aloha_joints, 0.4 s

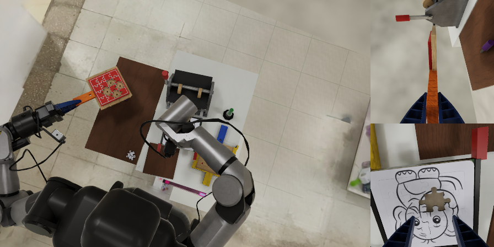R joints -118 -41 93 -87 66 -76 -28, 381 -18 108, -1 0 -100, -10 99 0, 44. L joints 26 39 49 -114 -55 -67 67, 316 366 172, 78 -60 -17, -13 11 -99, 12. Camera 228 -119 1245, 16 8 -98, 41 -91 0
[0.447, 0.672, 0.857, -1.981, -0.959, -1.168, 1.173, 0.12, -2.064, -0.719, 1.617, -1.522, 1.158, -1.325, -0.487, 0.43]

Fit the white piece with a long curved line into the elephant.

[0.447, 0.672, 0.857, -1.981, -0.959, -1.168, 1.173, 0.00, -2.150, -0.631, 1.613, -1.623, 1.128, -1.282, -0.121, 0.53]
